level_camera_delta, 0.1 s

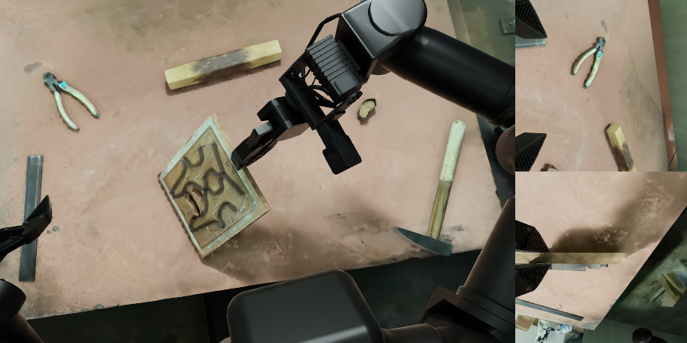R -30 728 185, -58 75 -33, -65 -66 -37, 13. L -437 759 138, 20 58 79, 97 -2 -23, 103. Camera 921, 0 98 22, 100 0 0

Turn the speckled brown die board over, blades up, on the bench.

R498512496498499504487
